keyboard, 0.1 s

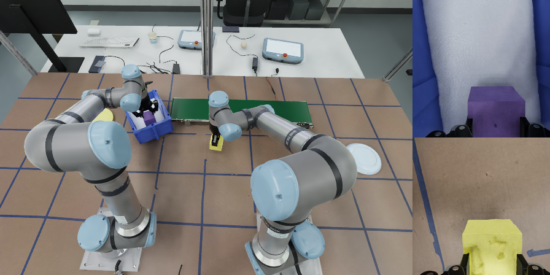R 45 935 552, 0 100 -1, -21 -1 -98, 50. L -314 917 691, 0 100 0, 93 0 38, 50. Camera 1028, -1 85 52, 100 1 0

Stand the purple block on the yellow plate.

R> r4 x40 L> r5 x40
